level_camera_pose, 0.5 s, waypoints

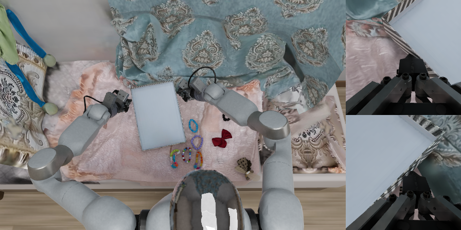R 3 1357 707, -57 72 40, 56 -1 83, 0. L -234 1354 663, 37 72 59, 84 1 -54, 0. Camera 1427, -1 92 39, 100 1 0
R501839427443572540556499583000 L442839416537572559584501446000

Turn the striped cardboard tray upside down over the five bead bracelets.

R500813420442571539555500583000 L447812410539570559583500445000
